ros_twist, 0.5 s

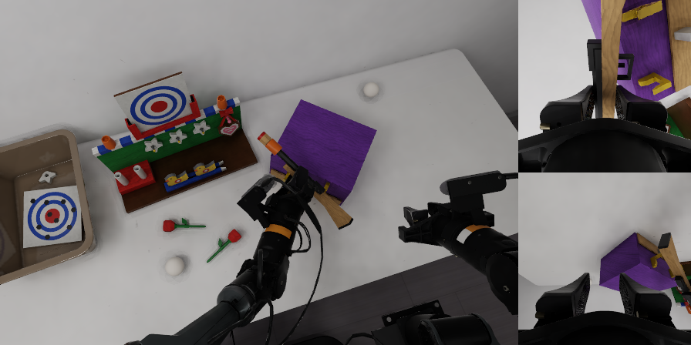R 203 -330 197, 57 -10 -82, 13 99 -3, 38. L 347 -154 153, 78 -58 -24, 5 43 -90, 23. Camera 130 -7 767, 37 -11 -92, -30 -96 0

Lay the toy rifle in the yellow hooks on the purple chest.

right_twist: {linear: {x: -0.005, y: -0.012, z: 0.000}, angular: {x: 0.02, y: -0.01, z: -0.10}}
right_gripper: {position: 0.038}
left_twist: {linear: {x: 0.016, y: -0.009, z: -0.031}, angular: {x: -0.50, y: 0.17, z: 0.32}}
left_gripper: {position: 0.000}
